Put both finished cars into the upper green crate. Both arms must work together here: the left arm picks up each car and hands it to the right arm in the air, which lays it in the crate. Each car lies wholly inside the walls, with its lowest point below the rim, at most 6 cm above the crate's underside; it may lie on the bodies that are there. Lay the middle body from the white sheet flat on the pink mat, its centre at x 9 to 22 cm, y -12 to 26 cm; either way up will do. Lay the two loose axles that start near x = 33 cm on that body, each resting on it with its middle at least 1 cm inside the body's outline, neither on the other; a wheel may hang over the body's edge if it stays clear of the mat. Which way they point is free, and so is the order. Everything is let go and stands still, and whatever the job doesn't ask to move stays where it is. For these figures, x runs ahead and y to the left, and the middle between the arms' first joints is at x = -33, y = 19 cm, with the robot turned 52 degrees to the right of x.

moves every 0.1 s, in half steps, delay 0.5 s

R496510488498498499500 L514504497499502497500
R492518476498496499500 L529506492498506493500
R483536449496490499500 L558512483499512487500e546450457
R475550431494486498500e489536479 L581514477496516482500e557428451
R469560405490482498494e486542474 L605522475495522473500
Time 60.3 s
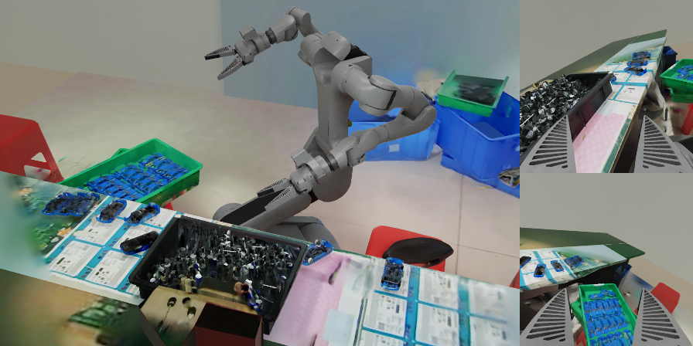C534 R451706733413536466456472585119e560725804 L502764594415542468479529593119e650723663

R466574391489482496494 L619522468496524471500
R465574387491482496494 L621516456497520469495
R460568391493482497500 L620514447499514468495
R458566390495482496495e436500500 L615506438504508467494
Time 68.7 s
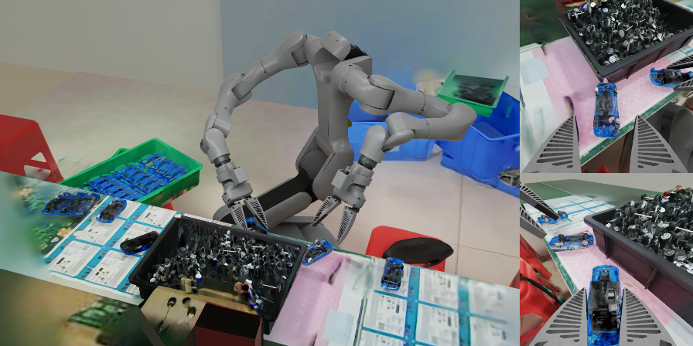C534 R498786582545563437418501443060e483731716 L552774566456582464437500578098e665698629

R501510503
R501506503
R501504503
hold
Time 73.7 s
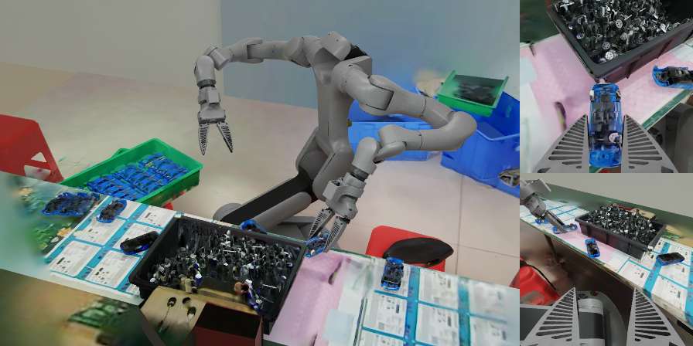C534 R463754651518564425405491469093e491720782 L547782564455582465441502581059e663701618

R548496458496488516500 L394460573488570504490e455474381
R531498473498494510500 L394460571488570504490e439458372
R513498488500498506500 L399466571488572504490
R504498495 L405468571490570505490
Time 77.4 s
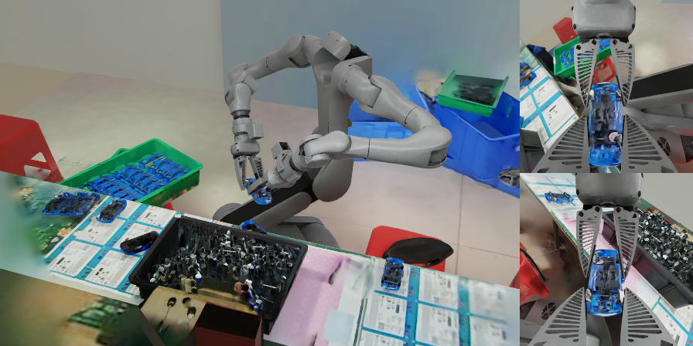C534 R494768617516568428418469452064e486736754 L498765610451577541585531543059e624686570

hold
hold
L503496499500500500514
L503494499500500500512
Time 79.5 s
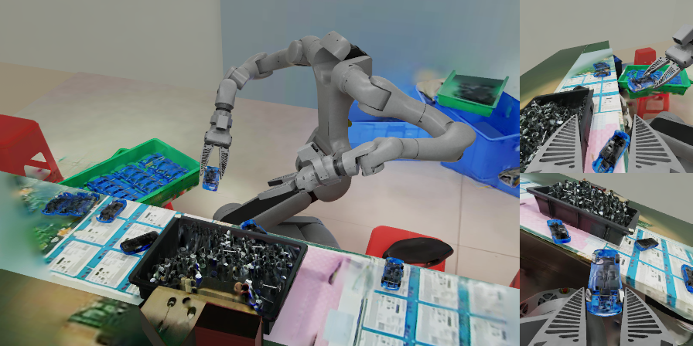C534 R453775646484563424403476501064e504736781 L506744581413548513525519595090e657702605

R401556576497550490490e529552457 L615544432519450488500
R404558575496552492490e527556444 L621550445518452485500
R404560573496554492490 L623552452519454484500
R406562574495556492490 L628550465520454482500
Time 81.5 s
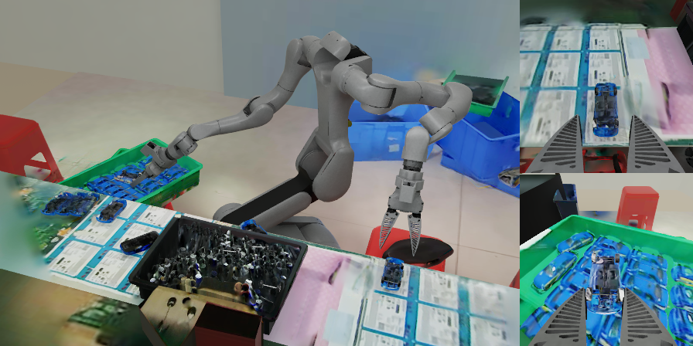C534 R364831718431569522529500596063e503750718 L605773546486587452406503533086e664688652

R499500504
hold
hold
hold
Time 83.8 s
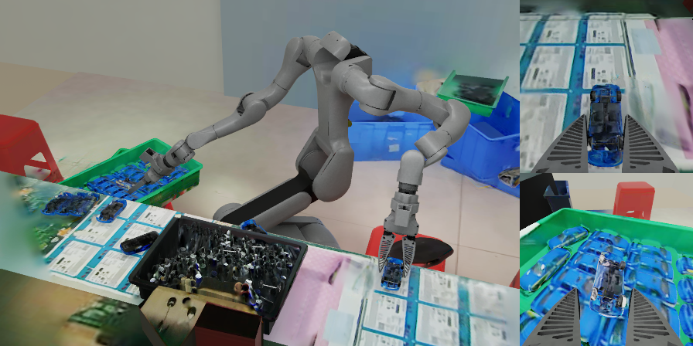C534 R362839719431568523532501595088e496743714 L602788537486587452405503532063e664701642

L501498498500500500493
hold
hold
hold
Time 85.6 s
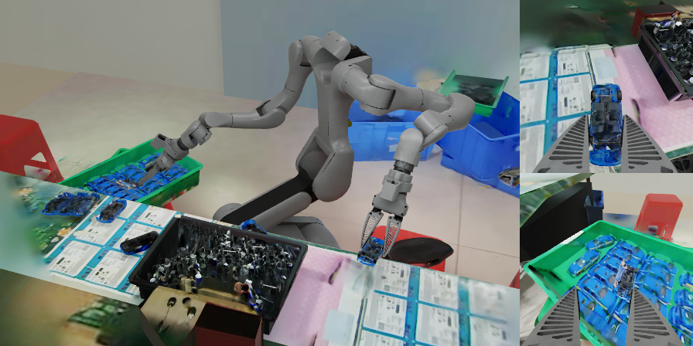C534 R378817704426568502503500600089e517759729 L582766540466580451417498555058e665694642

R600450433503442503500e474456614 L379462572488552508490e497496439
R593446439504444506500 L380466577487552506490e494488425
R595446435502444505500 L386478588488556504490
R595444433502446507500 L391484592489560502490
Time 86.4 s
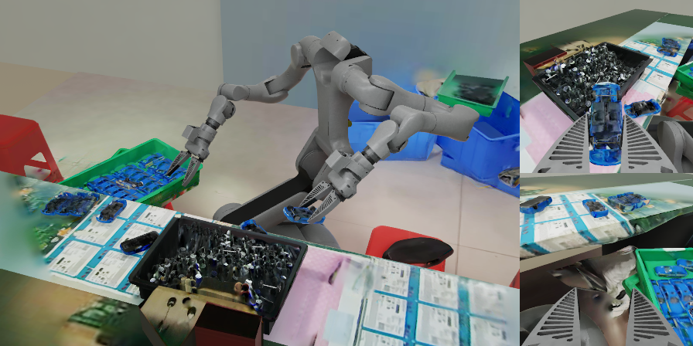C534 R420797670450567445425498566089e519754768 L533751563430567478472502596058e664696623

R587428432500452513500 L450540584481572487490e407474382
R589426433498454512500 L461542569478570485490
R587424432497456514500 L477544551478562485490
R590426431500456513500 L489548541480554484490
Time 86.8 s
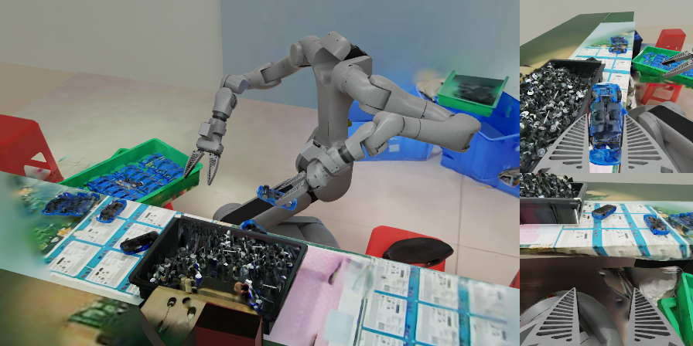C534 R443787655472566430406496533092e511744777 L513750583426567504516512598058e657693602

R591422429500454513500 L497538525488536487490e433494458
R588420430499456515500 L499526515493524491490e454508474
R577426437499462515500 L490502498494510500490
R569434442500466513500 L493496497
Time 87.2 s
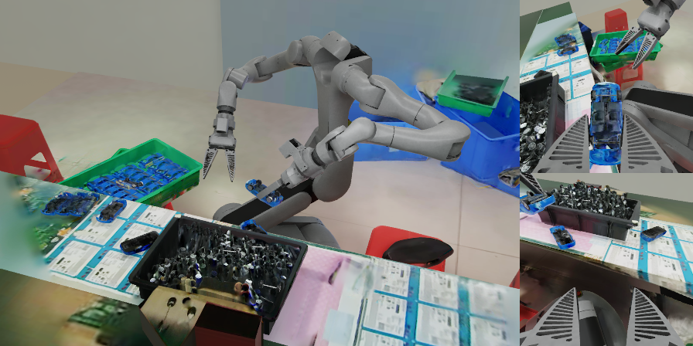C534 R464775642494565424400491499092e501737776 L504757598440576527561521577058e640687580

R546450457498476510500 L497500497
R526464471497486507500 L497500497
R507482486499494504500 L497500497
R498492495 L498500495
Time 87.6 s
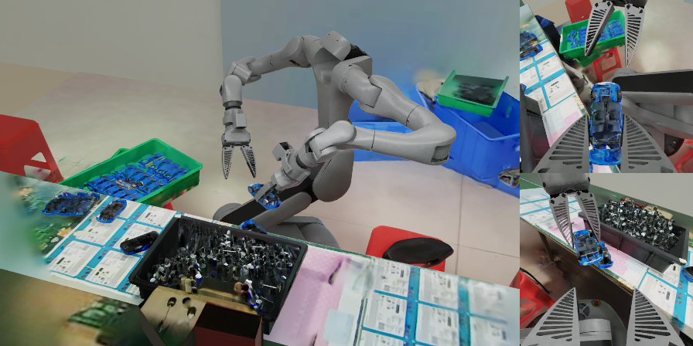C534 R485764629514566426406485468092e489734765 L504764603454582534579520559058e628684572

R493496497
R494498498
R494498498
R494496500
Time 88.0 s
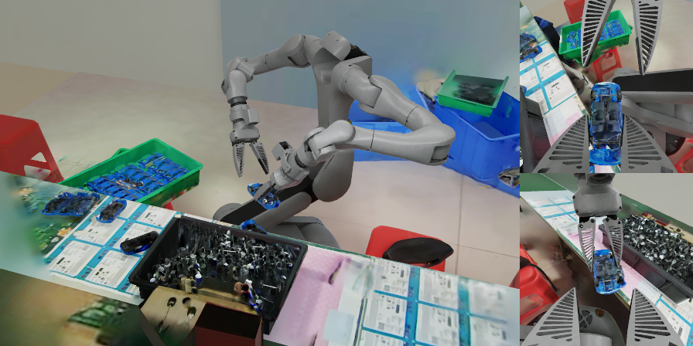C534 R495756622522566429413481455092e482730756 L503764603454582533579521558058e627684571

R496498500
R496498499
hold
hold
hold
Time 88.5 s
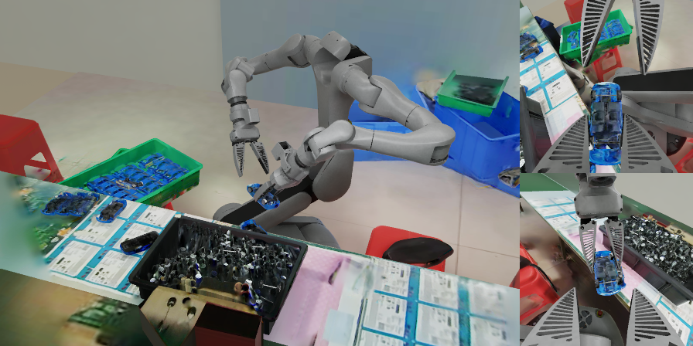C534 R495756622522566429413480454092e482730755 L503764602454582533579521558058e627685571

hold
R498504493502494501500
R499508487504486501500
R498510476503484503500
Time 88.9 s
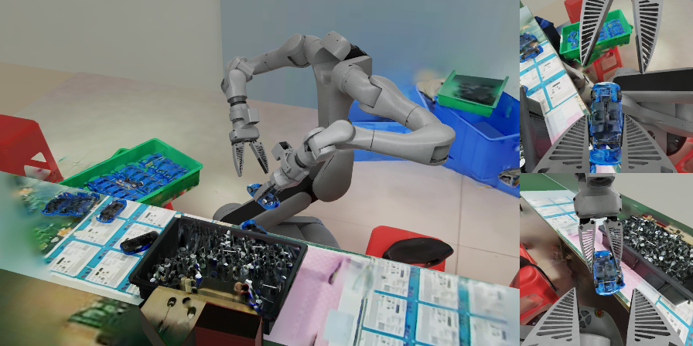C534 R495756622522567429413480454092e481730754 L503764602454582533579521558058e627685571

R499514470500484504500
R507526460501482503500
R511534453501482503500
R512530456501488503493
R514522467499496502493
R511514481498500499486
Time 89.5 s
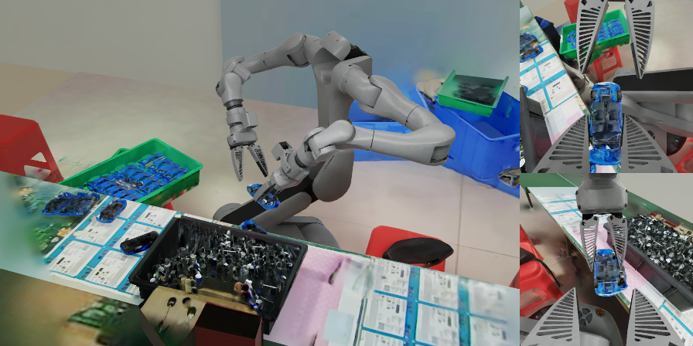C534 R495759619527569433418480446092e479728751 L503764602454582533579521558058e627685571

R506510489498500499486
R504508495501500498486
R503504497500500500486
R503502499500500500486
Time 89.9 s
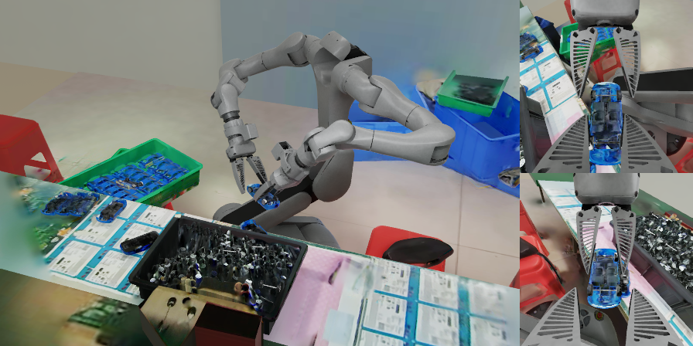C534 R497765611532570437424480439087e478728744 L503764602454582533579521558058e627685571

R502502501500500500486
R502502501500500500486
R502502501500500500493
R502502501500500500493
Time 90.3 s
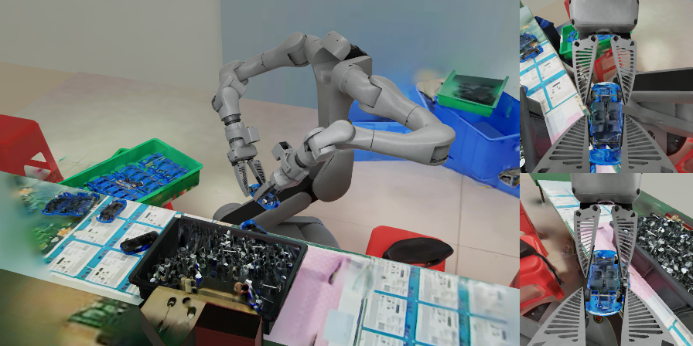C534 R497766609533570436424479439065e478728742 L503764602454582533579521558058e627685571

R502502501500500500493
hold
hold
hold
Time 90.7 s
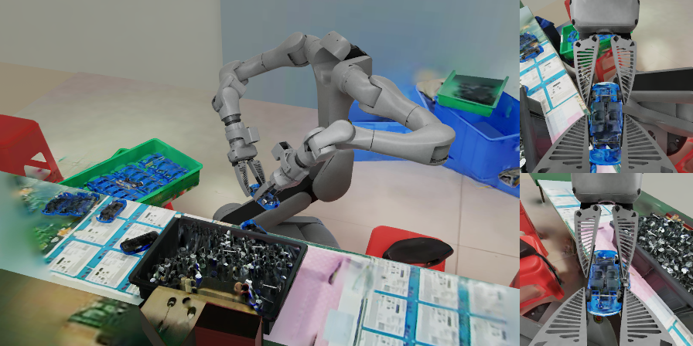C534 R498766609533570436424479438062e478728742 L503764602454582533579521558058e627685571

hold
L500498500500500500514
L502496501500500500513
R499496504 L509482493500500500528
R495488509 L516468487500500500520
R479484526501508498490 L533458476501498503515
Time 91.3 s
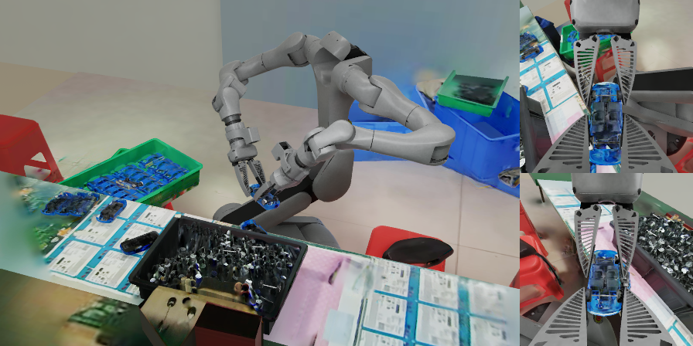C534 R498767609532570436424479439062e478729742 L503764602454582533579521558058e627685571

R463480542499516497490 L546454468502496505506
R439498565497532497490 L565470452507488511505
R426512583498544495490 L579488442510480514500
R417536601499554491490 L595504433516470514505
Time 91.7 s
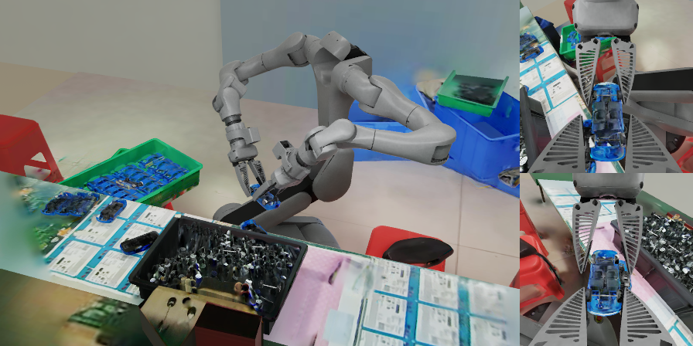C534 R498767610533570436424479438062e478729744 L504762601454582533579521558081e629685573

R413550606500560489490 L606514429520464514500
R416562610500562489490 L613514421521458506506e575496620
R420564611500562489490 L616506419522452498500e555474604
R426568611500560487490 L606502433523454489505
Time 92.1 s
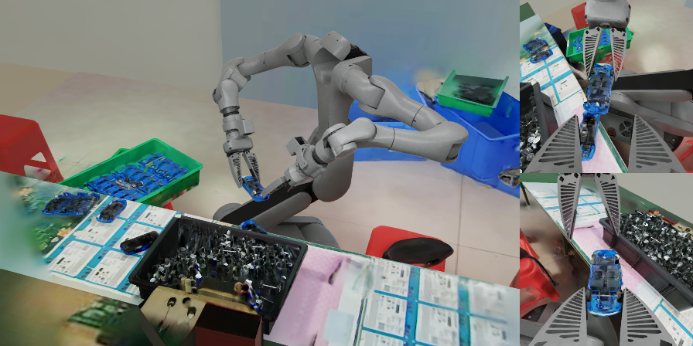C534 R489763619523568430415479452062e482730754 L515754595448579534575523562092e642688582

R429570610500560487490 L595498441522456487500
R430568608500558489490 L567498459515468489500
R433566605498556489490 L544500474510480491500
R432564603497556490490 L522500487504490495500
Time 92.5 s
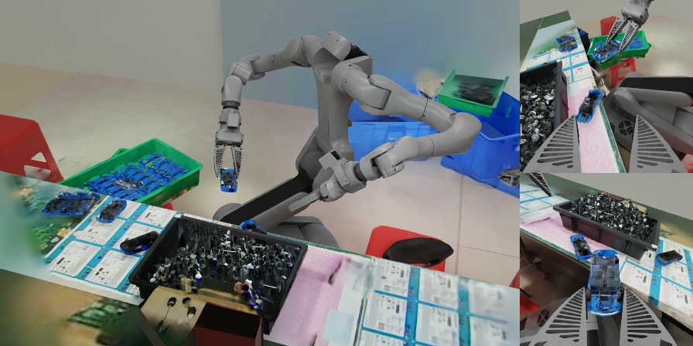C534 R468768638494564424402482493062e497734775 L535755581435570529556518581097e659692605

R430564602497556490490 L510502495
R428560601496554492490
R423558604496554494490
R424558602495554496490
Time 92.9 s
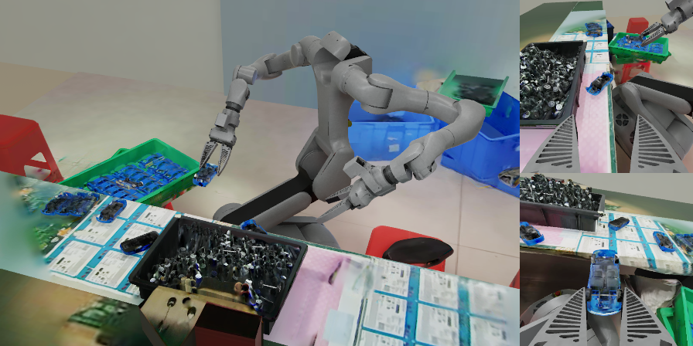C534 R450779659466564431407487535062e515739786 L550755570433571521534504594100e664687616

R423556604495554496490
R422556605494552498490
R420556605496550499490
R421558607496550499490
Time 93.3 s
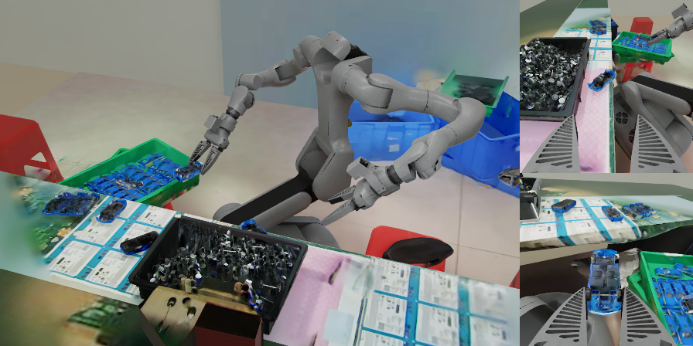C534 R435790680445565448427491568062e530746785 L552755569434572520531503595100e664686617

R421556603494548500490
R424558602493548502490
R424560602493546502490
R424558600493546502490
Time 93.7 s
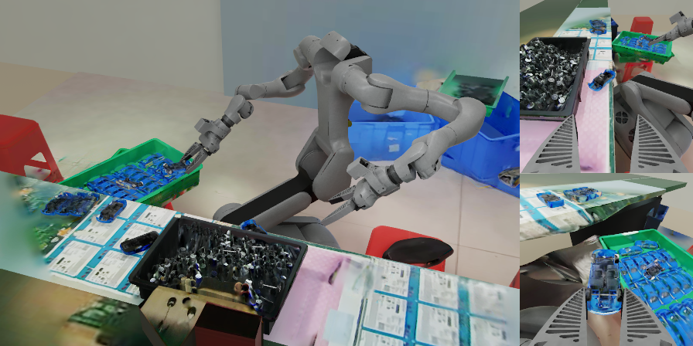C534 R420803701431566470456494590062e540754777 L552755569434572520531503595100e664686617

R424556602495546502490
R431550587495540502490
R439544578495534502490
R454526555495524502490
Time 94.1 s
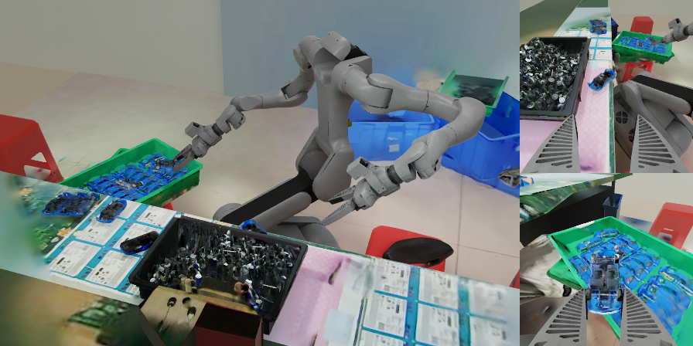C534 R405816723425566493488497599061e541759767 L552755569434572520531503595100e664686617

R465514536497516503490
R477500521497510501490
R486494508
R490490503
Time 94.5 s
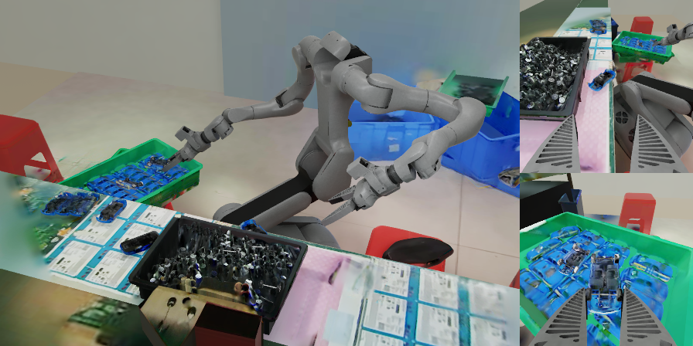C534 R393828743425565513517500599061e536762757 L552755569434572520531503595100e664686617

R494494504
R494494504
R495496502
hold
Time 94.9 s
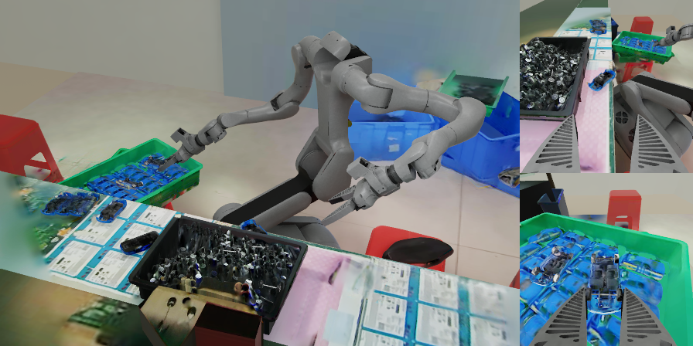C534 R388832749427566519526501597061e531763752 L552755569434572520531503595100e664686617

hold
hold
hold
R500512500
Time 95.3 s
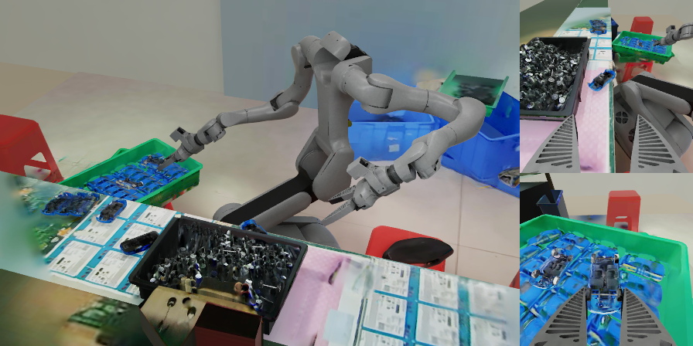C534 R388831749427565519527502596061e531763752 L552755569434572520531503595100e664686617

R500524500
R499530497
R500534494
R500528496
R498520495
R498510493
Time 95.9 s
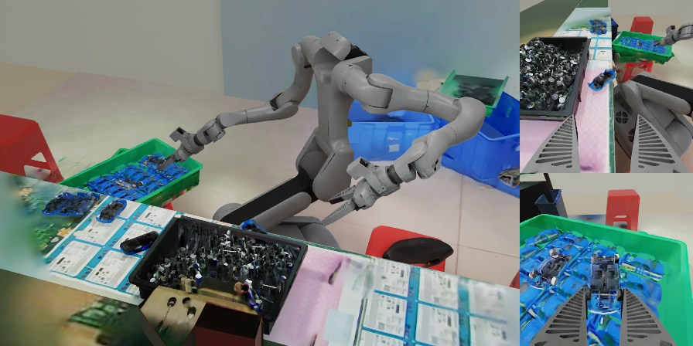C534 R388833750427566520528502596061e530763751 L552755569434572520531503595100e664686617

R498508493
R501506492500498500514
R504506491500498500511
R505506491500498500526
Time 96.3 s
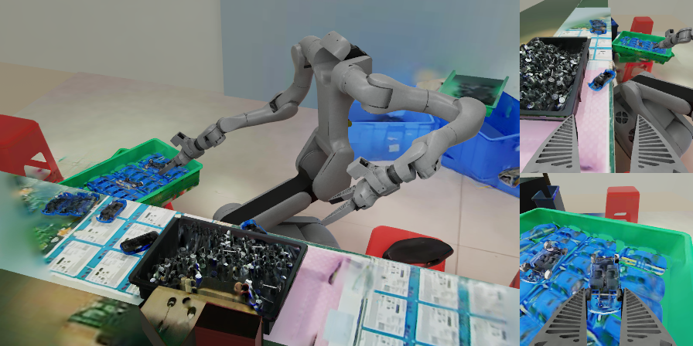C534 R388839750427566520528502596061e530763750 L552755569434572520531503595100e664686617

R505506493500498500519
R505506498500498500511
R504504500
R504504500
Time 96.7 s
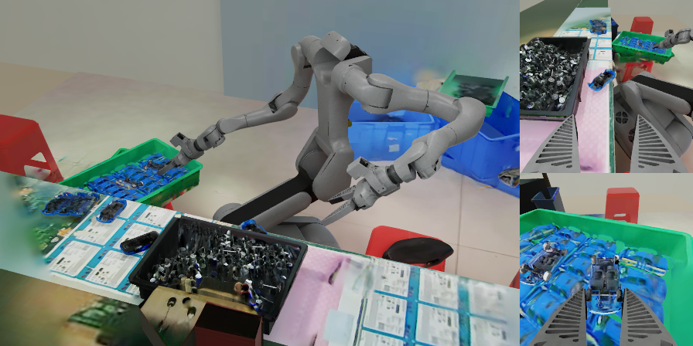C534 R387839750427565520528502596067e529763749 L552755569434572520531503595100e664686617

R504504500
R504504500
R504504501
R504504501
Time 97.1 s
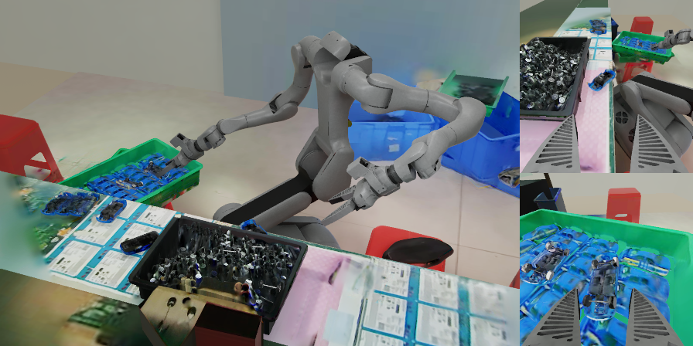C534 R387839749426565519527503596089e530763749 L552755569434572520531503595100e664686617

R504504500
R504504500
R504504501
R502504501
R503504499
R504504500
R506494500
R509486499
R514464497
R517444500
R516434480499494502500
R511432464497488501500
R499436435492478504500
R489438415490470505500
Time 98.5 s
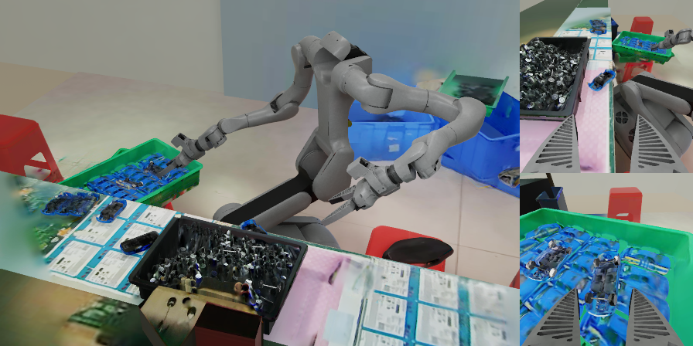C534 R389837748426565518526502596089e531763751 L552755569434572520531503595100e664686617

R487438397490464505493e488492521
R486434390492460505493e478490519
R488428384492460505493
R490420383492462505500
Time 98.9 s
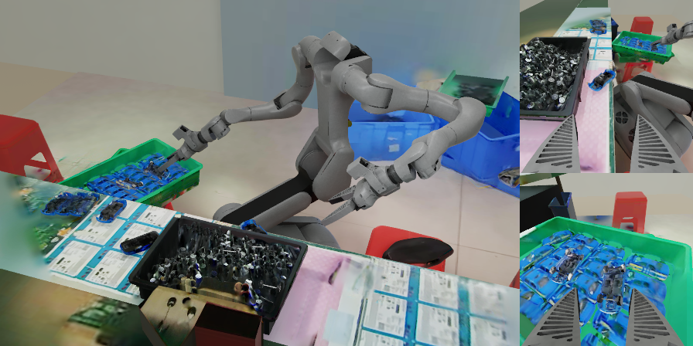C534 R391825741425565512520504598089e534763754 L552755569434572520531503595100e664686617

R499418382493462506495
R505416384493462506500
R513416385495464507500
R517416387496466505500
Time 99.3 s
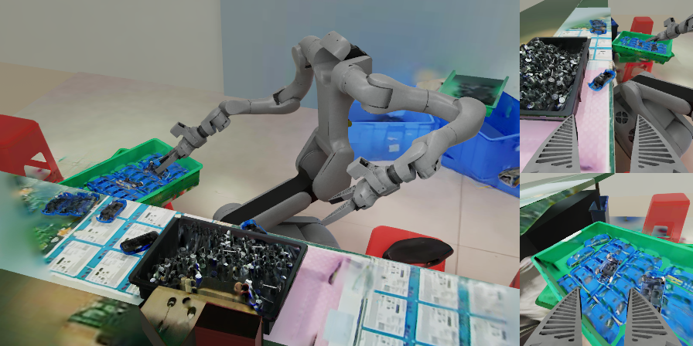C534 R390815720424564488494511599082e532761759 L552755569434572520531503595100e664686617

R523416387496466505495
R524414389498466506495
R531416388498468506494
R533416389498470506500
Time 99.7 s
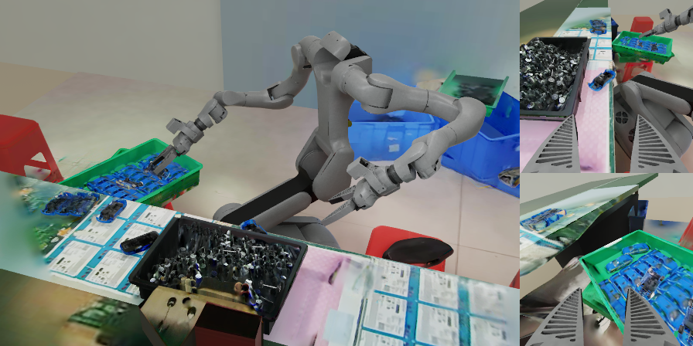C534 R392801697428561465468516593076e524758762 L552755569434572520531503595100e664686617

R540418387498470506500
R543420386498472506500
R548422388499472504495
R550424389500474504495e436466472
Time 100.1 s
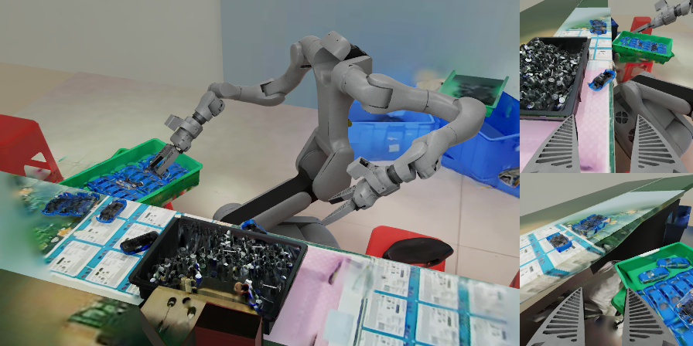C534 R398787675438559448447517583070e515755760 L552755569434572520531503595100e664686617

R551428391500476506495e438462472
R542428398499478508500
R551434393500478506500
R561440388500476504500
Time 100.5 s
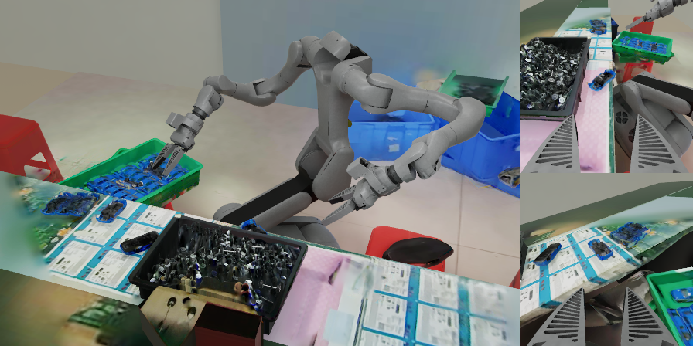C534 R408775652449558436431516570066e505752754 L552755569434572520531503595100e664686617

R565446388500478504495e453462448
R567450389502478505495e454456451
R556448395501482509494
R565450390499482508500
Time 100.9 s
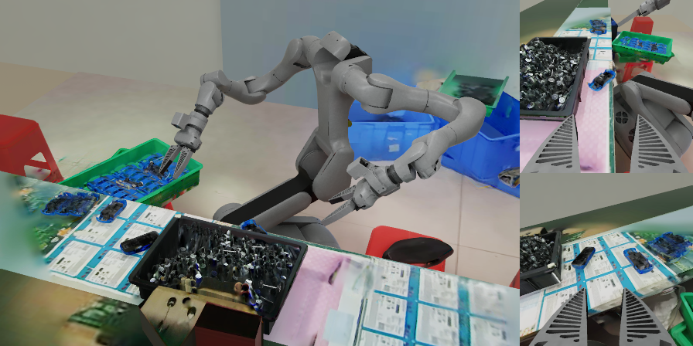C534 R420764631460558429419514557060e495747746 L552755569434572520531503595100e664686617

R576466388502480505500
R574472389502482505500e477454430
R574478389504484508495e480450435
R567474390502484507495
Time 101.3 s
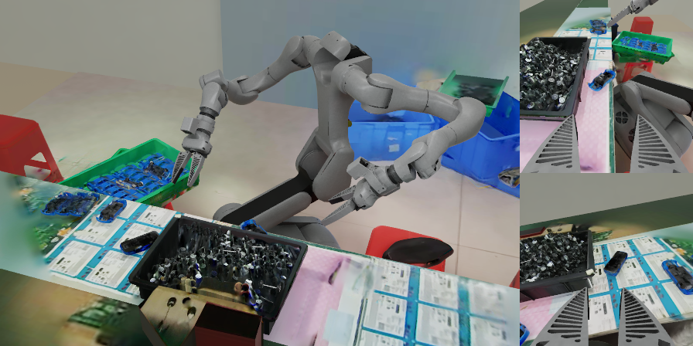C534 R435757609471559425411511543055e488741734 L552755569434572520531503595100e664686617

R574482389504484508494
R578494388504484508500
R575498398504486508500
R562500408504488506500
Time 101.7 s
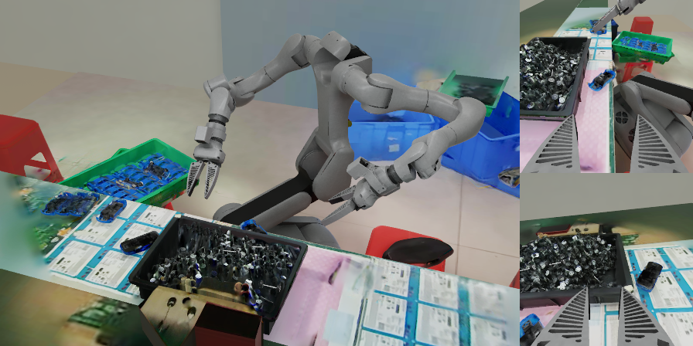C534 R452755587480561423405508531051e485735719 L552755569434572520531503595100e664686617

R544496433502492505500e510460450
R528492455500494504500e503468469
R508488478
R502490490
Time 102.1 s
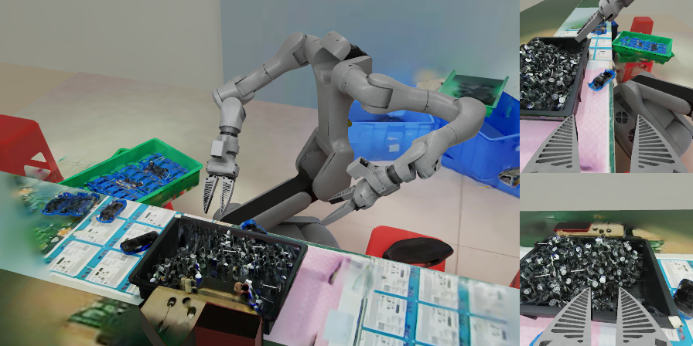C534 R466756567485563424402502521044e486727704 L552755569434572520531503595100e664686617

R498492495
R497492497
R499492497
R499494497
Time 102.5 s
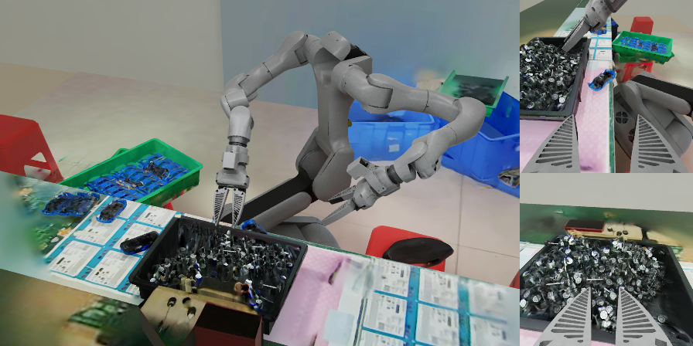C534 R475758556488565425401499515044e489721695 L552755569434572520531503595100e664686617

R499496497
hold
hold
hold
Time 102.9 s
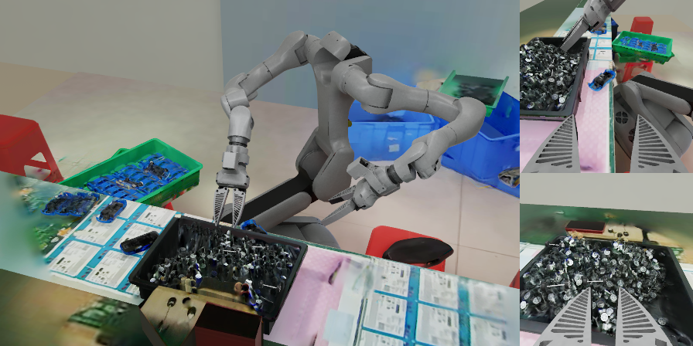C534 R475757555488565425401499515044e489720694 L552755569434572520531503595100e664686617

R497518480500496500500
R493536457503492499500
R489538449
R489530449500498500500
